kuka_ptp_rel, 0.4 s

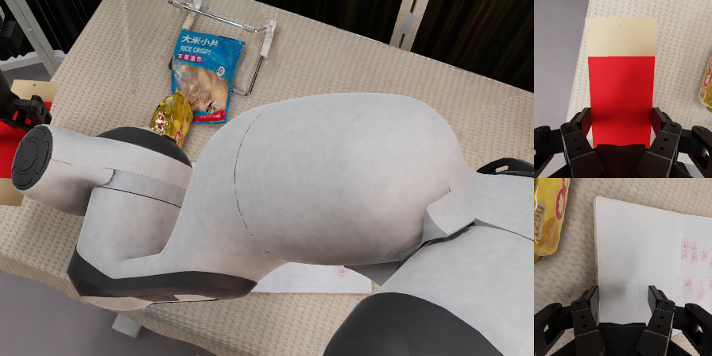R joints 31 38 35 -109 -51 118 29, 327 222 48, 27 -33 -91, 32 -85 41, 56. L joints 8 -11 31 -154 11 143 -32, 320 498 146, -1 0 -100, 29 -96 0, 65. Camera 94 15 837, 39 16 -91, 37 -93 0

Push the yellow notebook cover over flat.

R: PTP_REL {A1 -4.62, A2 -6.42, A3 3.18, A4 -4.66, A5 4.32, A6 2.25, A7 -2.48}
L: PTP_REL {A1 0.77, A2 0.00, A3 -0.81, A4 -0.10, A5 -0.25, A6 0.04, A7 0.18}
L: GRIP(50.5)
